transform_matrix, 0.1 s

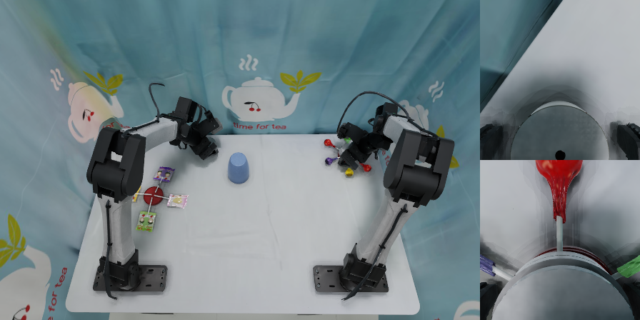R 410 -382 18, 21 27 -94, 76 -65 -2, 80. L 452 116 21, 28 -42 -87, -82 -57 1, 73. Camera -106 -8 874, 50 1 -87, 0 -100 -1
right matrix: 0.619 0.758 0.206 0.410 0.710 -0.652 0.265 -0.382 0.336 -0.018 -0.942 0.018; gripper: 0.080
left matrix: 0.498 -0.822 0.277 0.452 -0.709 -0.570 -0.415 0.116 0.499 0.010 -0.866 0.021; gripper: 0.073

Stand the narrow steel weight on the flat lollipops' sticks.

right matrix: 0.619 0.758 0.206 0.411 0.710 -0.652 0.266 -0.381 0.336 -0.018 -0.942 0.018; gripper: 0.081
left matrix: 0.498 -0.822 0.277 0.452 -0.709 -0.570 -0.415 0.116 0.499 0.010 -0.867 0.021; gripper: 0.033
